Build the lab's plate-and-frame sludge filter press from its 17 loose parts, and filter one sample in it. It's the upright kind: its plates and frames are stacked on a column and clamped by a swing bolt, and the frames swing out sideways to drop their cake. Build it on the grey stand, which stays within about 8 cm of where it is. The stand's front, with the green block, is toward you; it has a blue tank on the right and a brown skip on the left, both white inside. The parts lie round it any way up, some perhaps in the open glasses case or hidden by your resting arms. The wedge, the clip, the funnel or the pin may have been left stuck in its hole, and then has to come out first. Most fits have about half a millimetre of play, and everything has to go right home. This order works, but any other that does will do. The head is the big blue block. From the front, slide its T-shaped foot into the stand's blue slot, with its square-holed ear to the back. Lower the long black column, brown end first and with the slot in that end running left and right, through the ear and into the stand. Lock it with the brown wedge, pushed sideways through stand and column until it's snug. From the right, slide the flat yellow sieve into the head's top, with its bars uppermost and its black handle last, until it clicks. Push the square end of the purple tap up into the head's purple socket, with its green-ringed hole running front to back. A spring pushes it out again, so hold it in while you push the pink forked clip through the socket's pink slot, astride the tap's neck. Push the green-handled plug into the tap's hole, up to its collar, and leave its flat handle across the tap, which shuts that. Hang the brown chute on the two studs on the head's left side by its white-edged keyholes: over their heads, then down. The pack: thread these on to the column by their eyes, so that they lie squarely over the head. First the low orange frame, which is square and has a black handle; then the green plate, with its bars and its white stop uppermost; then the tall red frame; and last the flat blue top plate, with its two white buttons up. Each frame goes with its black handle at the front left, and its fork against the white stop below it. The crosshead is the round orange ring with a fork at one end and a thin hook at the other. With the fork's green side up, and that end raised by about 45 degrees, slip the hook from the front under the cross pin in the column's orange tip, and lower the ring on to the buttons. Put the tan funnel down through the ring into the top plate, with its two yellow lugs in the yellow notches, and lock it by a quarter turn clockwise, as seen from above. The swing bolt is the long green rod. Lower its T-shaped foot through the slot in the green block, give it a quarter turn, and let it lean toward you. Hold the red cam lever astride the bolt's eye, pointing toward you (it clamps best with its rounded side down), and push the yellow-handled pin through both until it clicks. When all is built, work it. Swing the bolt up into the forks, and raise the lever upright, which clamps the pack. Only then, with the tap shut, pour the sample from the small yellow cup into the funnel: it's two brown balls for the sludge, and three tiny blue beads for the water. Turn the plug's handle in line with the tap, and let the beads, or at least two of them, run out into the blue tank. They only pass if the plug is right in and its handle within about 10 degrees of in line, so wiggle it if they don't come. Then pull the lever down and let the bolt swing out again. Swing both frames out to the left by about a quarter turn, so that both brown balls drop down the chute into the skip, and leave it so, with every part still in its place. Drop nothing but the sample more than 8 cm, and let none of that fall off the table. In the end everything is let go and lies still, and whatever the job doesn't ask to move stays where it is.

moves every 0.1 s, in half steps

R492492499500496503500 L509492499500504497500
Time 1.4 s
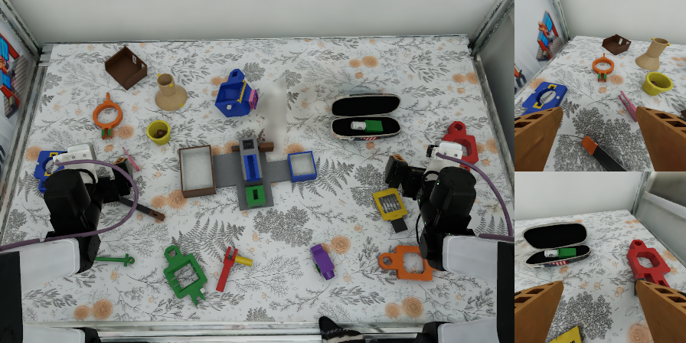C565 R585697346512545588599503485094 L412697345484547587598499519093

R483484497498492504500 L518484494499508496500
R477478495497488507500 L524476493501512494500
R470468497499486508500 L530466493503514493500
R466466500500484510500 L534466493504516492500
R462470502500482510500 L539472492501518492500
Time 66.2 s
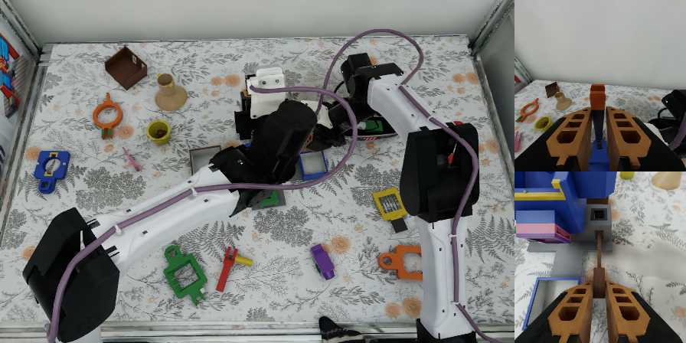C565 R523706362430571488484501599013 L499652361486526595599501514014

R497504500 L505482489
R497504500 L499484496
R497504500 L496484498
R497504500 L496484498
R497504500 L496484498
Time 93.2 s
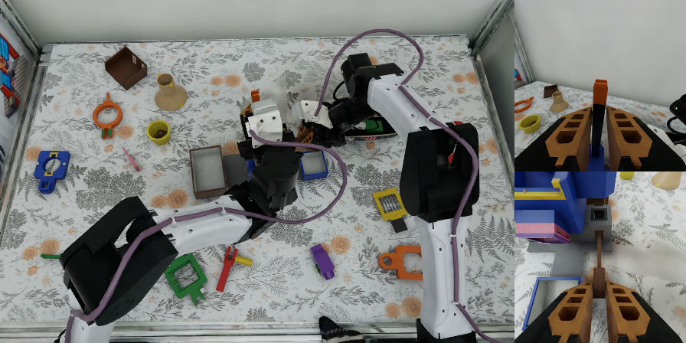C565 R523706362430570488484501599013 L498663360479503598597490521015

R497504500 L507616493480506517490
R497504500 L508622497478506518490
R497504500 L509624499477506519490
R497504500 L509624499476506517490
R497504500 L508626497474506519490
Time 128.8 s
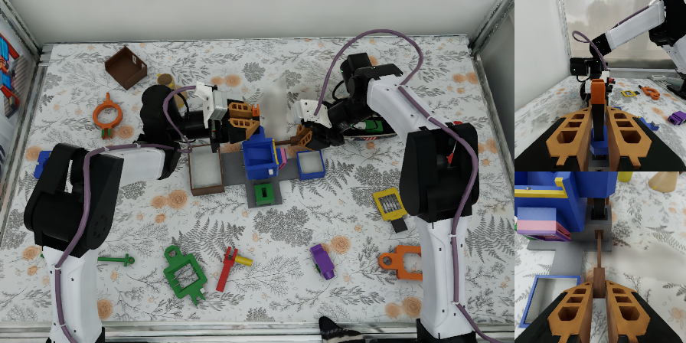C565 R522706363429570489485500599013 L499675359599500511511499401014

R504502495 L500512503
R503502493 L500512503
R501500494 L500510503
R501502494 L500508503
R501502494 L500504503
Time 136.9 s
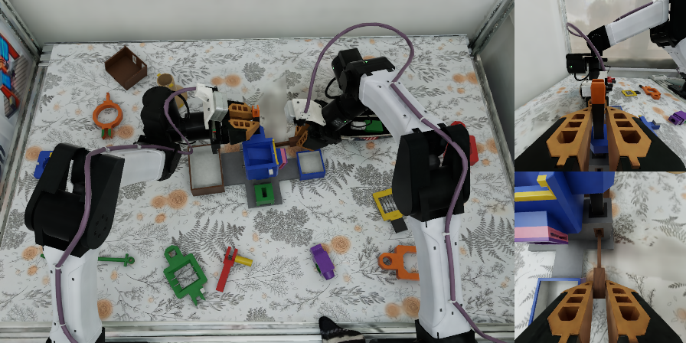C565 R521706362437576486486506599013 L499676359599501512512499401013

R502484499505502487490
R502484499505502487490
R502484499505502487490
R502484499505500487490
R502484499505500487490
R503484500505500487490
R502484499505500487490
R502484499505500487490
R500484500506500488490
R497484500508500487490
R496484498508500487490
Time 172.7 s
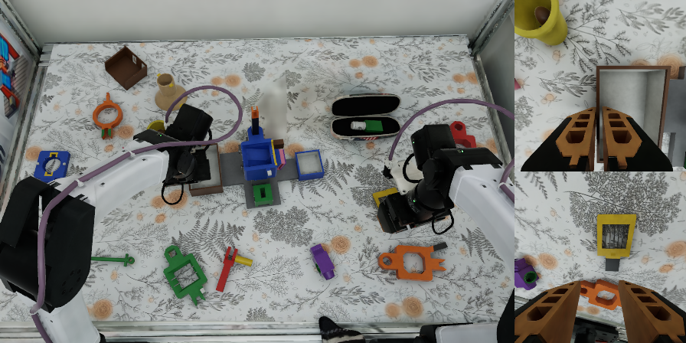C565 R570699312493600499596507528048 L460708345495595532599501513003

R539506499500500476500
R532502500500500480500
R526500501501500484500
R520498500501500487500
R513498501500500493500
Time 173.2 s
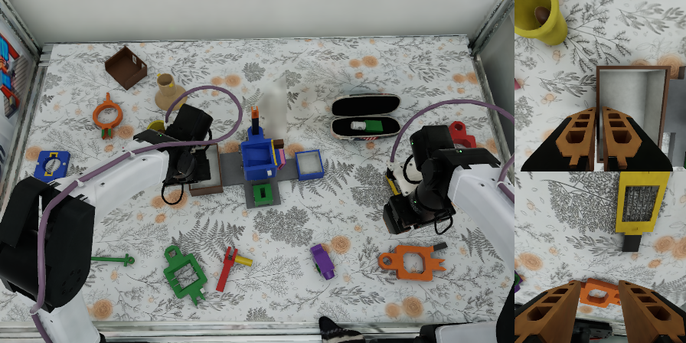C565 R573700312501600499596499528048 L460708345495595532599501513003

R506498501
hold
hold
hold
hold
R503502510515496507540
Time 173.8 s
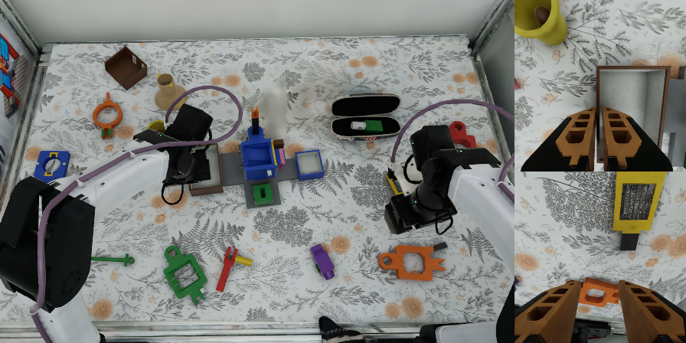C565 R574700312503600499596497528057 L460708345495595532599501513003

R510504520529492513540
R513506528542488521524
R507498541552484524500
R498492556559478527500
R494492563564476528500
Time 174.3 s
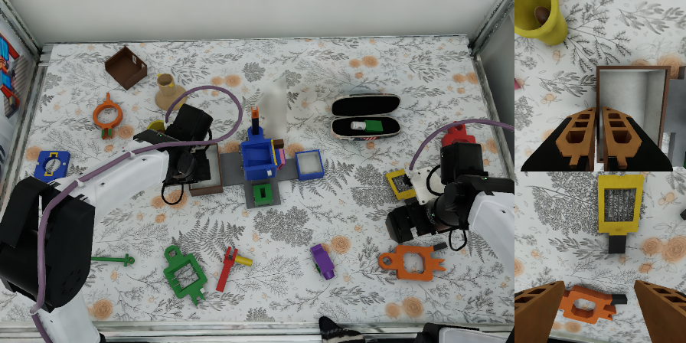C565 R580703313494598518596500528090 L460708345495595532599501513003

R494490563564474528500
R493486566567474528500
R494480571570472526500
R492476572572472525500
R492470572573472524500
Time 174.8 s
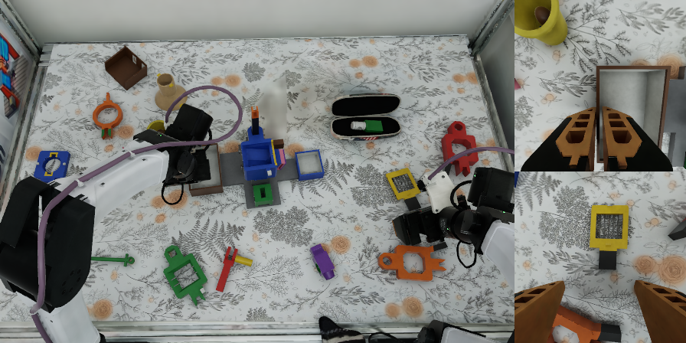C565 R583707319479587544594506534090 L460708345495595532599501513003

R492468572572472522500
R487468558559476517500
R487470551552476514500
R487468547551476513500
R491472543549478514500
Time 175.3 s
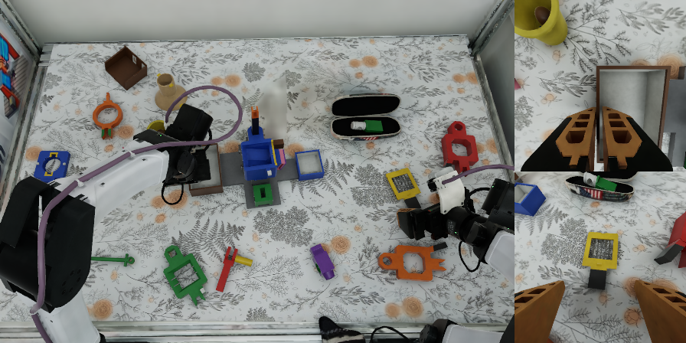C565 R585707325469573561591506540090 L460708345495595532599501513003

R490474537547480513500
R490470537548480512500
R491468536548480512500
R489468530540482508500
R487466524532482504500
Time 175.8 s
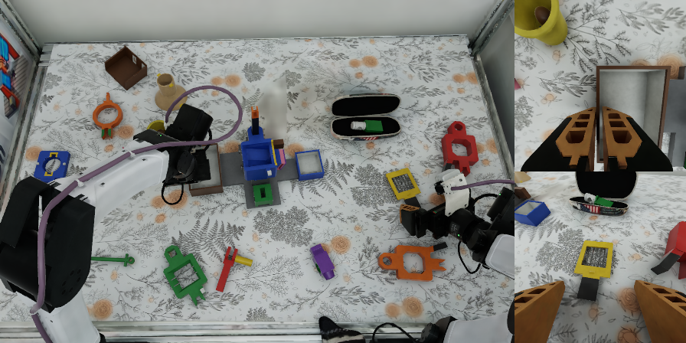C565 R586708329461559571589506544090 L460708345495595532599501513003

R484464519528484502500
R484470512523486501500
R487476509518488502500
R485480506516488501500
R488484504511490502500
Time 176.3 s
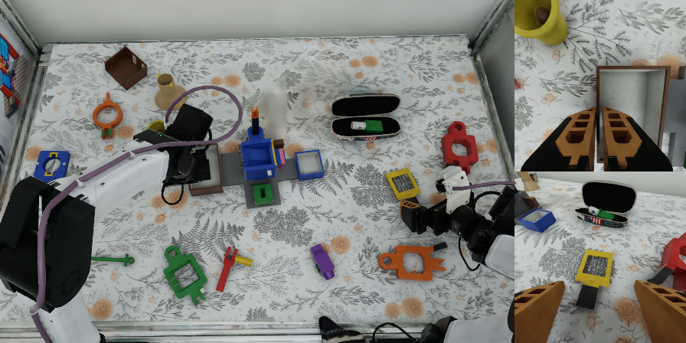C565 R585706331459554574588502548090 L460708345495595532599501513003

R490490503508494501500
R493494500504496502500
R497498500
hold
hold
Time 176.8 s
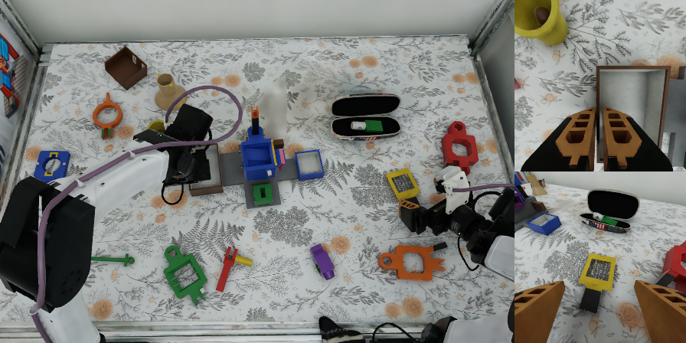C565 R584704331456550574586501551090 L460708345495595532599501513003

hold
hold
R491508511500500500500
R482514523502498499500
R483510522
R484508526
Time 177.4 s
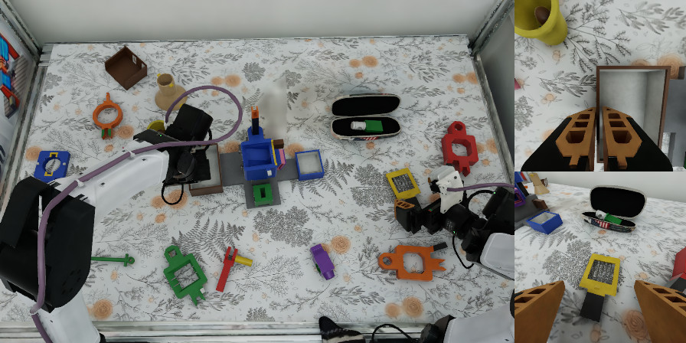C565 R582706333453550573585502553090 L460708345495595532599501513003

R489506530
R493508527
R494508526500506497500
R500504527502508496500
R500506527502506496500
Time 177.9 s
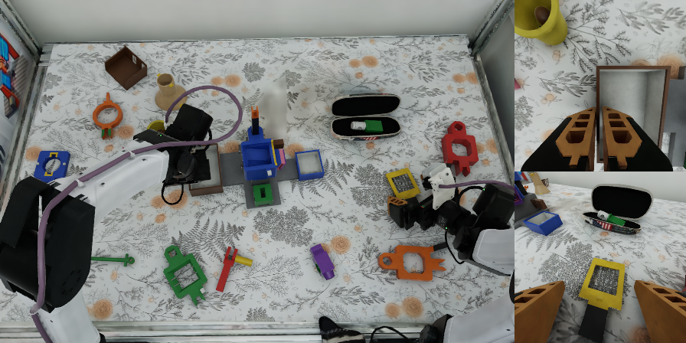C565 R579708335452549573584502554090 L460708345495595532599501513003

R501502526502506496500
R503502528502506496500
R502500530502506496500
R502500530502506496500
R504496529502508496500
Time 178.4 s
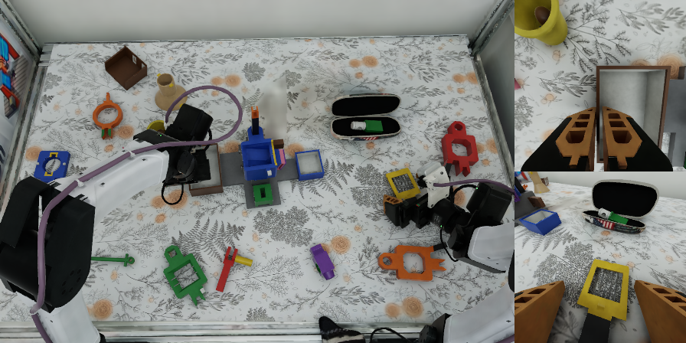C565 R578710337452549573584502554090 L460708345495595532599501513003

R506494525502508496500
R508494521501508494500
R510494520501506494500
R508494519501506494500
R507494520502506496500
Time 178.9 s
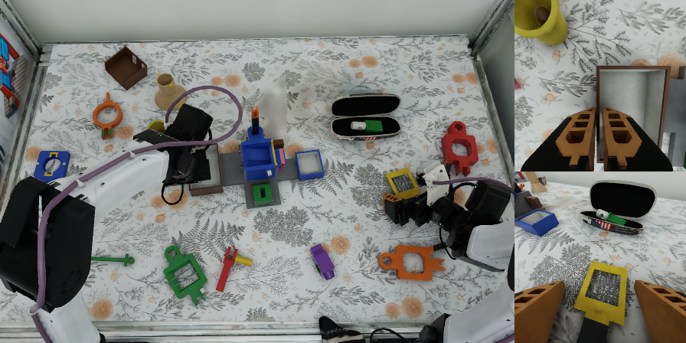C565 R578710338453549574585501553090 L460708345495595532599501513003

R506496515
R505496511
R505498507
R502498503
hold
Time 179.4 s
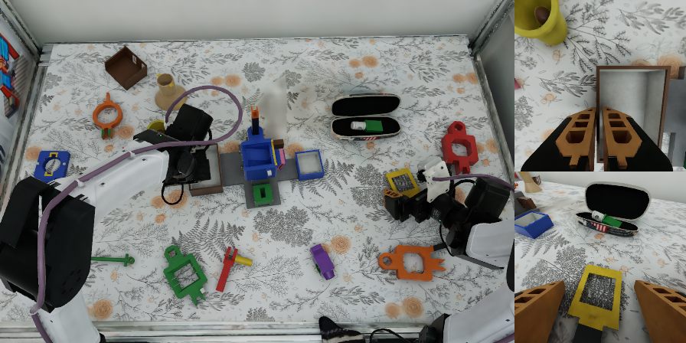C565 R579710340456549575586500551090 L460708345495595532599501513003

hold
hold
R496502501
R496502501500500497500
R496502501
hold
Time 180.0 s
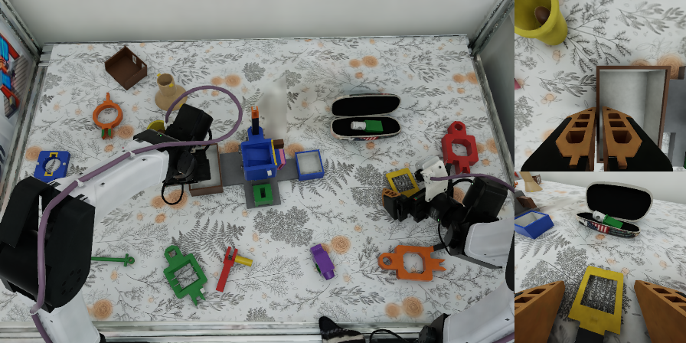C565 R578710340456549575586499551090 L460708345495595532599501513003

hold
hold
R500502497500500500460
R499502496500500500460
R499502496498500501472
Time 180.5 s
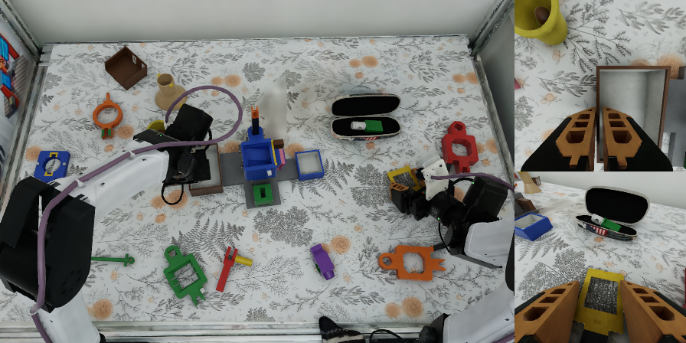C565 R578709341456548576586498551051 L460708345495595532599501513003

R499508491496500501493
R499508491
R499508491
R499508491
R499508491
R499494491
R499478491
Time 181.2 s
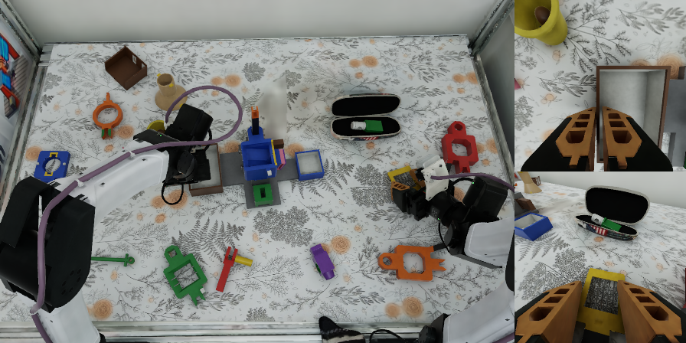C565 R578709341456549576586499551045 L460708345495595532599501513003

R497452492
R500428497
R501440502
R502462506
R503482508
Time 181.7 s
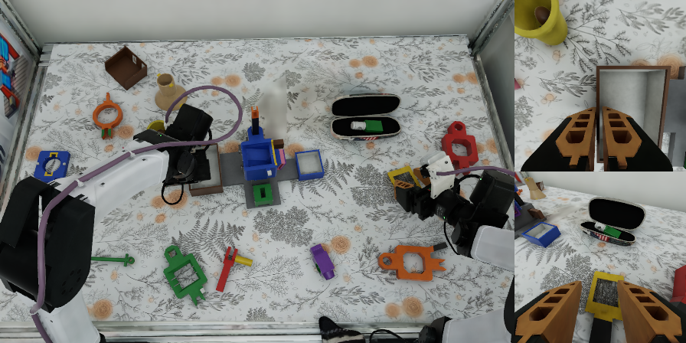C565 R578702339456551574586501550045 L460708345495595532599501513003

R503484510
R505478514506498498500
R507476517508498497500
R506476515508498497500
R503480510506498498500
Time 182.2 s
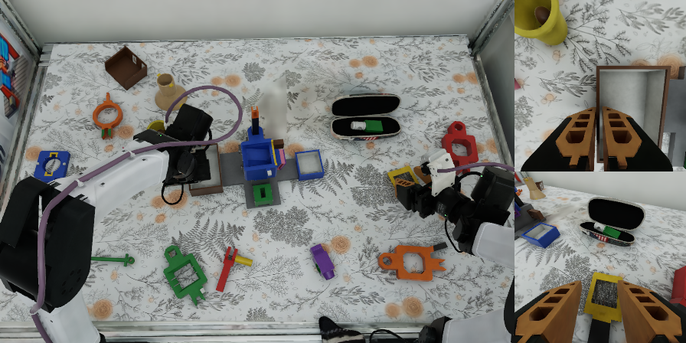C565 R578702340456551574586501551045 L460708345495595532599501513003

R499488506
R500492503
R498496501
hold
R497496500
hold
R503498493490500493515
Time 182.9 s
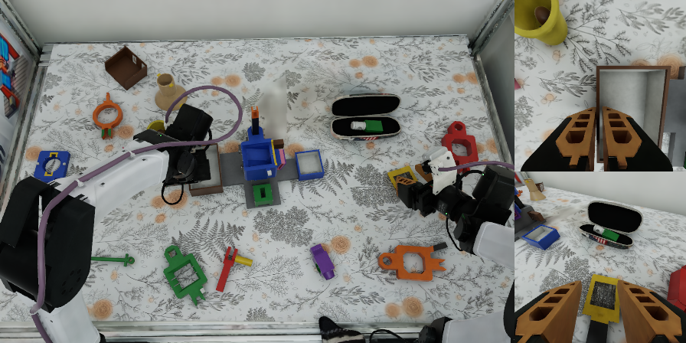C565 R578700340456550574586500551048 L460708345495595532599501513003

R505500487477498485515
R510502480464500477509
R510514473454500474500
R508532460446502472500
R510544449440504471500
